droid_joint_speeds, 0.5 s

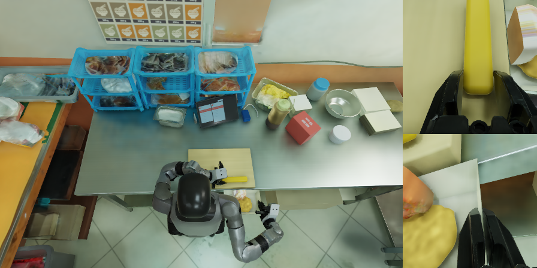R joints 51 -19 -48 -5 41 15 67, 52 -323 -4, 86 20 -48, 5 -95 -32, 2. L joints -65 10 -52 -24 -91 72 36, 150 -143 51, 6 -76 -65, -100 -6 -2, 27. Camera -166 -6 1124, 47 -1 -88, 2 -100 2

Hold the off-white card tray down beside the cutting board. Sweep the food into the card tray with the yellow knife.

[0.00, 0.00, 0.00, 0.00, 0.00, 0.00, 0.00, 1.00, 0.00, 0.00, 0.00, 0.01, 0.01, 0.00, -0.01, 1.00]
